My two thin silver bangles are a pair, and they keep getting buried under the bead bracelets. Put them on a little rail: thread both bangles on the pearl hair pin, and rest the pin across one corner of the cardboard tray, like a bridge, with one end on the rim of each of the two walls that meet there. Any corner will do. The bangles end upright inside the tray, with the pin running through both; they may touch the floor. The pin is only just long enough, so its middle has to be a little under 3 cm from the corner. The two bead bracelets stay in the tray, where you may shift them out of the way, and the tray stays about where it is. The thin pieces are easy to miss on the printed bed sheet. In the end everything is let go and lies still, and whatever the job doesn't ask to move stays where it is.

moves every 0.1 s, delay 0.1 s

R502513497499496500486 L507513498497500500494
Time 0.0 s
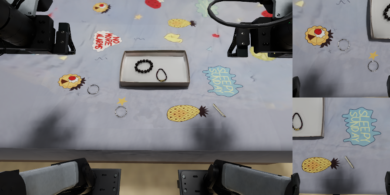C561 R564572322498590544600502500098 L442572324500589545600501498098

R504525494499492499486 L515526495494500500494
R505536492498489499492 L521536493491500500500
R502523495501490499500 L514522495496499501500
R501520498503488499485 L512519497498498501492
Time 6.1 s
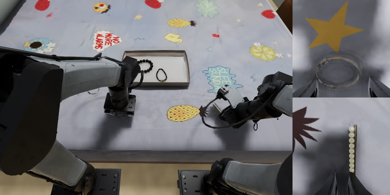C561 R573640310481594528583501556014 L476643312493600497600507493055

R501503501500500500494 L494506507503499503492
R500503500499500500495 L494506506503499503492
R499503499499500500495 L493506506503499503492
R498503498 L494506506503499503492
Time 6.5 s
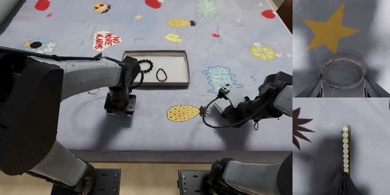C561 R574640311482594529583499556002 L476643312493600497600507493046

R497503496 L494506506503499503495
R497503496 L494505506503499503495
R497503496 L494505506503499503506
R494487499498493501500 L493487509503499501500
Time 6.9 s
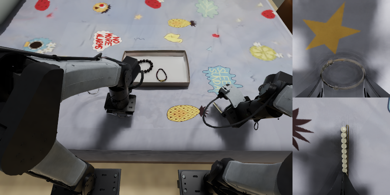C561 R574640311482594530583499556000 L476643312493600497600507493046

R492471502498485501500 L492468511503499499500
R479468508498481501500 L490465517505500493500
R469470514500480500500 L489465522506501487500
R462479512499483501500 L490472519506502484500
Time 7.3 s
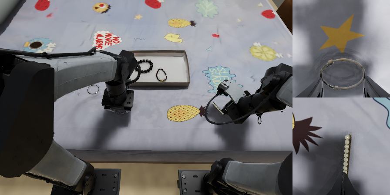C561 R571634313479594526575499566000 L474638315496600498600504496046

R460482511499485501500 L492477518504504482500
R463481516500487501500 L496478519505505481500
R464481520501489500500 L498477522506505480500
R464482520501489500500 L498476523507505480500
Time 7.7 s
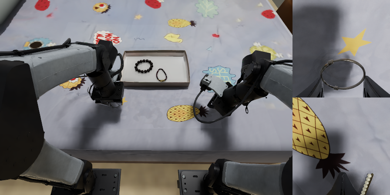C561 R555631318472594519558501581000 L469633320514599500599486497046

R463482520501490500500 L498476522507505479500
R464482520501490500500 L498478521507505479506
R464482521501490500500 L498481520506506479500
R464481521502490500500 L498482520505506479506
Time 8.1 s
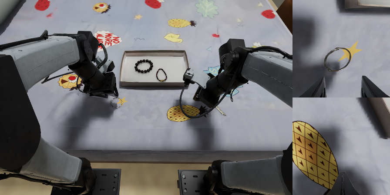C561 R542628323469594514545502589000 L467628326532595504595468496040

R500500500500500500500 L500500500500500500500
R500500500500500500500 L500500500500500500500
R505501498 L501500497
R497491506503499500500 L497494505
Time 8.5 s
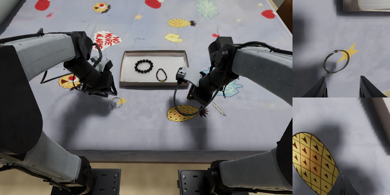C561 R539630322468594509542505590000 L467629325536593500593464496038

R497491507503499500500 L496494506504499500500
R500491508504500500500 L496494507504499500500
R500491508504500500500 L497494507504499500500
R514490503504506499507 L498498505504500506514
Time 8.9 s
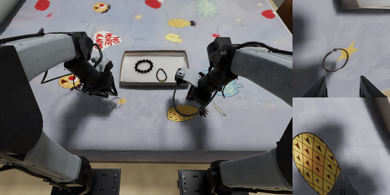C561 R539630322468594509542505591000 L467629325536593500593464496038

R528489498504513499507 L499501503503500513507
R528489497504512499507 L499501502503500513500
R533491491504515499506 L501503500503501516504
R535495487502516499506 L499504499503500519507
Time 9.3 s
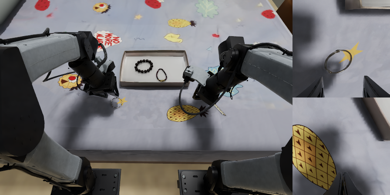C561 R546627323470594516551501586006 L467630326527596500596473495047

R528497487501514499500 L498504499503500516505
R532496488501515499505 L498505498502499518509
R533496487501516498505 L496505498502499520509
R528497487501514499500 L495504499502498517505
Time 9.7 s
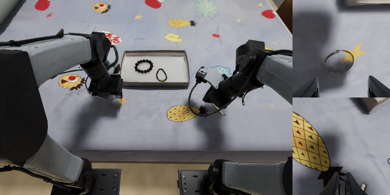C561 R557627320473594522564500577012 L468632325510599500599490493060

R527496487501514499505 L496503500502499511500
R524497488501512498505 L493502501502498507500
R524497488501512499500 L493502501501498505500
R521498488500511499500 L495502500501499503500
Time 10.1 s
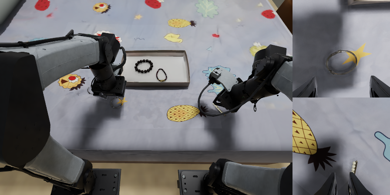C561 R565626317477594527574499567017 L469632324503600501600497493060

R515501490500508499500 L496502500
R510504491500506499500 L498502499
R508506492500505499500
R509506494501504498500
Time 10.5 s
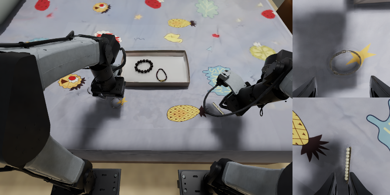C561 R569627314478594527579501562017 L468633324501600501600499493060

R510504497502504498500
R510504497502504498500
R510505497502504498500
R507504497501503498500
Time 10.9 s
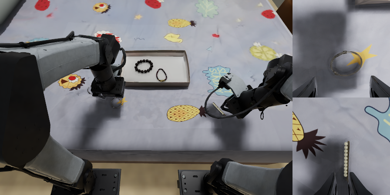C561 R571629314479594528581500559017 L468633324501600502600499494060

R505502498
R504500499
R504500499
R503500498
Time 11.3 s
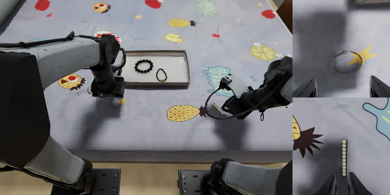C561 R572630314480594529581500558017 L468633324501600502600499494060

R503500498
R503500498
R502500498
R502499499
hold
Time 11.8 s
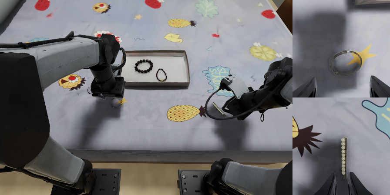C561 R572630313481594529582499558017 L468633324501600502600499494060

hold
hold
hold
R501512498 L501506500503500503500
R503522497 L502510499506500505500
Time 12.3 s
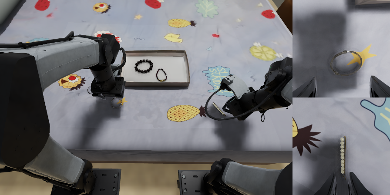C561 R572630313482594529582498557017 L468633324501600502600499494060

R503527496 L501513500508500506500
R503521500 L501508504508500505500
R503516503 L501509509511499506500
R502511505 L501510510512499507500
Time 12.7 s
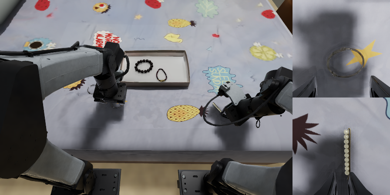C561 R573637311482594529583499556017 L468637322496600507600505493060

R501511503 L502511507511499507500
R500509502 L501507509510498505500
R500508501 L499505511508498503500
R499507501 L499505510506498502500
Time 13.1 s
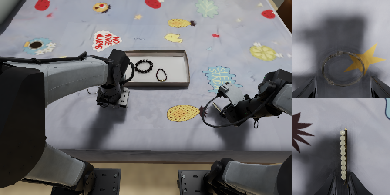C561 R574639312483594530582497556017 L469641321491599513599510493060

R499508500 L499506508504499502500
R498508499 L499507506503499502500
R498508499 L499508505
R498507499 L499508504
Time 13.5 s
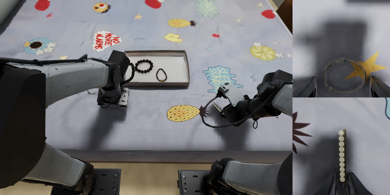C561 R574639312483594530582497557017 L469642323491598517599510494060

R499506500 L500508503
R498506500 L500508503
R498506500 L500508503
R498506499 L500507503
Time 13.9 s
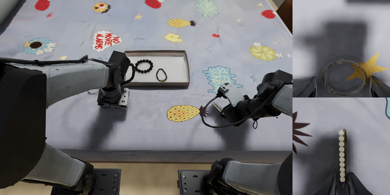C561 R574640312483594530582497557017 L469642323490598517599511495060

R499506499 L500507503
R499506499 L500507503
R498506500 L500507503
R498506500 L500507503
R499506499 L500507503
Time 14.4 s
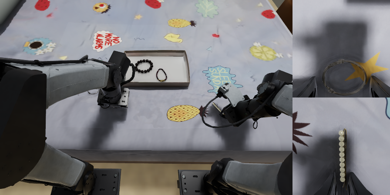C561 R574640312483594530582497557017 L469642323490598518599511495060

R499506499 L500507503
R499506500 L500507503
R498506500 L500507505
R497506501 L500507506
R497506501499499501495 L500507506500500501495
R498506501499499501495 L500507506500500501495
R499506501499500501493 L500507506500500501492
R499506500499500501495 L500508505500500501492
R499506500499500500495 L500508505500500501492
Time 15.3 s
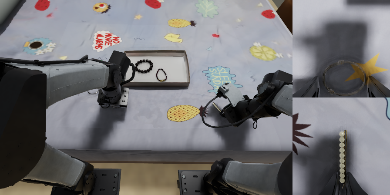C561 R573640312482593531582497557008 L469642323490598518599511495051

R499506500498499500495 L500508505500500501492
R499506500498499500495 L499508504500500501492
R500506500498500500495 L499508504499500501492
R500506500498500500495 L499508504499500501495
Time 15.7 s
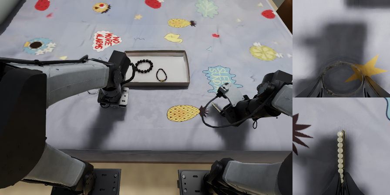C561 R573640312482593531582497557006 L469642324490598518599511495046

R500506500498500500506 L500508503499500501495
R500506500 L500508503499500501506
R500506500 L500508503
R500506500 L499508504
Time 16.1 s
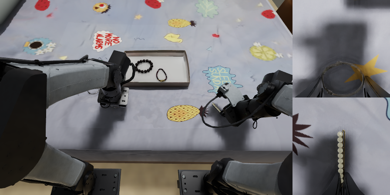C561 R573640312482593531582497557006 L469642324490598518599511495046

R500506500 L499508504
R500506500 L499508504
R500506500 L500508503
R500506500 L500508503
R500506500 L500508503
R498488502498492500500 L500490503500501493500
R495471503498485500500 L500472503501501486500
R482468509499481500500 L499468507502502481500
R467473512499479500500 L499466511503503479500
R458483509498481502500 L502474512503505481500
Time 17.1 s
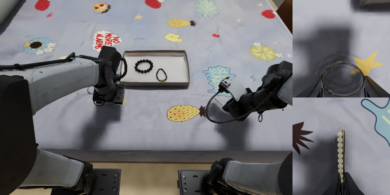C561 R572633316480593530575495566006 L467637324501598520600500497046

R456486507497484502500 L504481510501506481500
R460484512499486501500 L504482510502506481500
R459484516499487501500 L503480513503505480500
R460485517499488501500 L503479515504505480500
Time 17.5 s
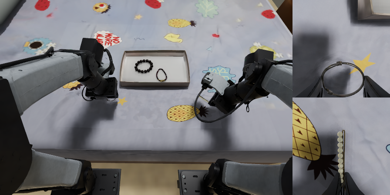C561 R556629320474593524558496581006 L465632327519596521598481496046

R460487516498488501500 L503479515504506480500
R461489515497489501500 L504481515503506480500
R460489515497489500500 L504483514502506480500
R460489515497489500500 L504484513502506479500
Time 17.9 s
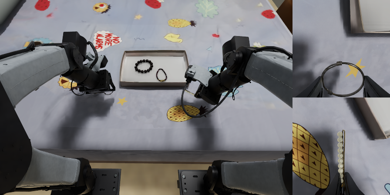C561 R545626325470593520546496589006 L464627331533591524594467495046

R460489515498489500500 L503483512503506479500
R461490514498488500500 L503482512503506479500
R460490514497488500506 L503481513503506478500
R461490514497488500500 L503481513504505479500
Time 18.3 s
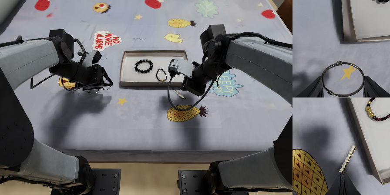C561 R532623330467593516532496594002 L462624335549584524587451493046

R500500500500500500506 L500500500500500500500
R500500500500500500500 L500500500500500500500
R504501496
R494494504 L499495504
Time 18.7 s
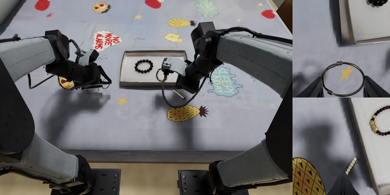C561 R529624331467594512529497596000 L461624335553581523584447493046

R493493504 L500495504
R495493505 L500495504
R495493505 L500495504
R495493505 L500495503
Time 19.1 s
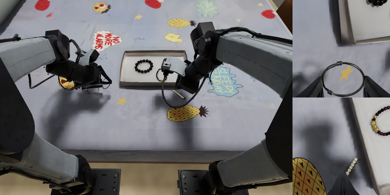C561 R528624331467594513528497596000 L461624335553581523584447493046

R496495503 L500495504
R498498501 L500495503
L500496503
L500498501
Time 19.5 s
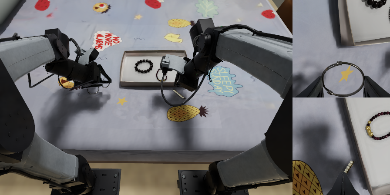C561 R527622333467593514527495596000 L461623336553581525584447492046

R500501498
R500502498
R500502499
hold
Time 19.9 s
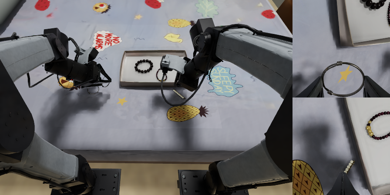C561 R527622333467593514527495596000 L461623336554580525584446492046

hold
hold
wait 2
R504503498499508500514
R508506497499515501508
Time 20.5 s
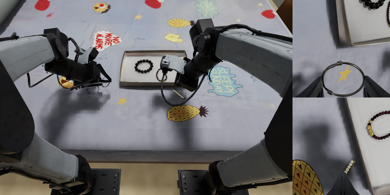C561 R527622333467593513527496596002 L461623336554580525584446492046

R512509496499522501506
R514509496499526500500
R516504500502527499507
R516501504503525499505
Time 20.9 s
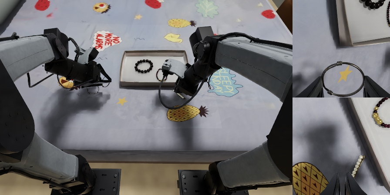C561 R528627329468594513543502590011 L461623336554580525584446492046

R515501504503522499500
R514502504503520499506
R514502503503519499506
R514502503503519499500
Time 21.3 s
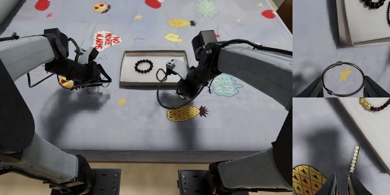C561 R531628329472594518560503580018 L461623336554580524584446492046

R513500504504517499500
R510498505504512499500
R508497504504508498500
R507496504504505498500
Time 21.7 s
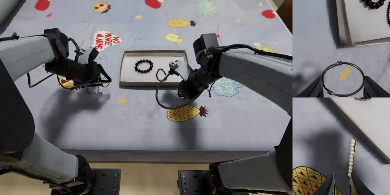C561 R533630329474595520570503572020 L461623336554580524584446492046

R506496504505504498500
R506496504505503499500
R505497503504502499500
R504498503
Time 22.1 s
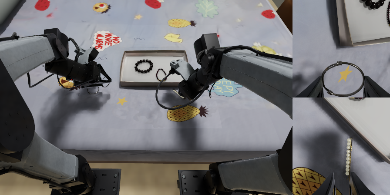C561 R534629329476594524572501570020 L461623336554580524584446492046

R502500501
hold
hold
hold
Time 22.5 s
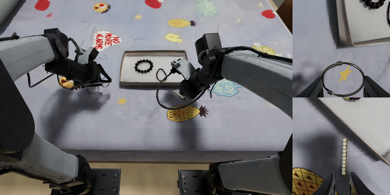C561 R535629330477594525572499569020 L461623336554580524584446492046

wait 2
R501503500496501497500
R503507499492502493500
R504510499488502490500
R504512499486503488500
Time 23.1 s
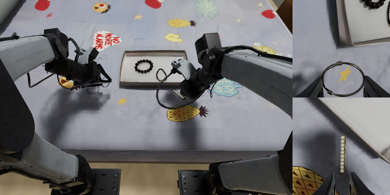C561 R536629330481596522573499568020 L461623336554580524584446492046

R502516496488502491500
R502518494491501494500
R502518494494500496500
R500516495495500498500
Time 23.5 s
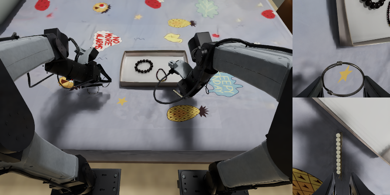C561 R537632331487598516574499567020 L461623336554580524584446492046

R499517496496500498500
R498518496496499499500
R498517497497499499500
R498516497497499499500
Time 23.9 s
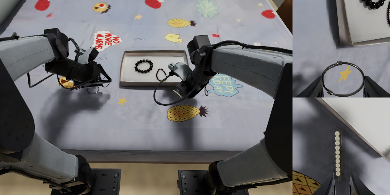C561 R537635330488598515575499566020 L461623336554580524584446492046

R498515498497499499500
R498515498497499499500
R498515497497499499500
R498512496496499499500
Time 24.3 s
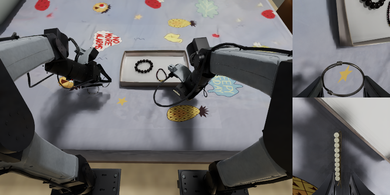C561 R537637330489598516575498566020 L461623336554580524584446492046

R498510497496499499500
R498509497497499499500
R498508497497499499500
R497508497497499499500
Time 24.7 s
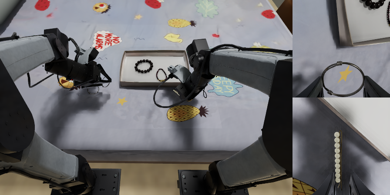C561 R537638330489598515575498566020 L461623336554580524584446492046

R498507497497499499500
R498505498
R498505498
R498504498
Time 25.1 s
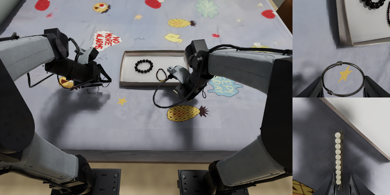C561 R537639330489598515575498567020 L461623336554580524584446492046

R498504498
R499504498
R497504497
R496504497
R497504497498499501495
R497504497498499501495
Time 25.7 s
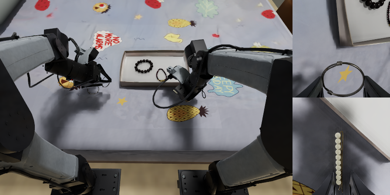C561 R537639330490598515575497567019 L461623336554580524584446492046

R496504497497499502492
R496504496497499502493
R496504495497499502494
R496504494497499502495
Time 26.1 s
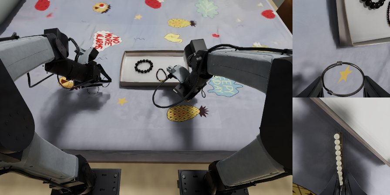C561 R537639331491598516575497567007 L461623336554580524584446492046

R497504493497499502495
R497504493496499502495
R497504493496499501495
R497504493497499501495
R497500494497499502506
R497496494497499502500
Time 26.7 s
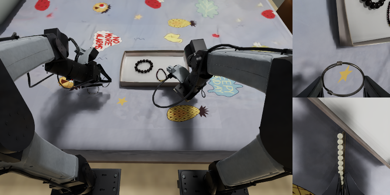C561 R537639331491598516575497567006 L461623336554580524584446492046

R497492494497499502500
R497488495497499501500
R497488496
R498489499
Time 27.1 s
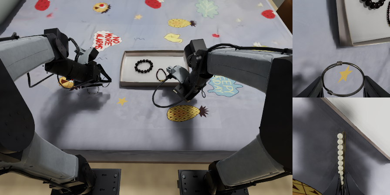C561 R536638329490599512574500567006 L461623336554580524584446492046

R499491501
R500491504
R499491505
R499491505
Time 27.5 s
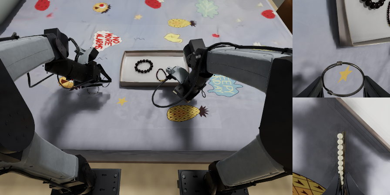C561 R536637329490599511574500567006 L461623336554580524584446492046

R500493503
R500495502
R500496501
R500496502
